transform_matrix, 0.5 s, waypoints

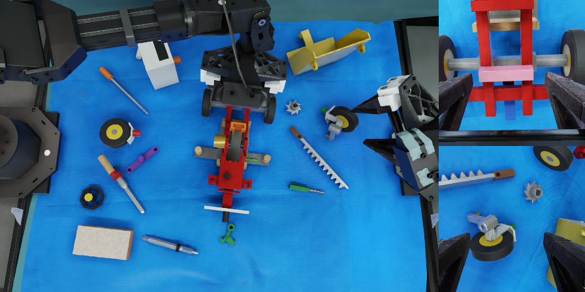R 20 -243 148, 20 50 -84, 75 47 46, 62. L 100 -25 87, -26 4 -96, 13 99 0, 62. Camera -136 20 657, 23 -1 -97, 1 -100 1
right matrix: -0.629 0.753 0.196 0.020 0.723 0.473 0.503 -0.243 0.286 0.458 -0.842 0.148; gripper: 0.062
left matrix: -0.955 0.133 -0.264 0.100 0.128 0.991 0.036 -0.025 0.266 0.001 -0.964 0.087; gripper: 0.062

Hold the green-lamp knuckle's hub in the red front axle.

right matrix: -0.655 0.731 0.194 0.028 0.748 0.590 0.304 -0.249 0.108 0.345 -0.933 0.138; gripper: 0.063
left matrix: -0.979 0.039 -0.199 0.090 0.066 0.989 -0.132 -0.025 0.192 -0.143 -0.971 0.167; gripper: 0.059
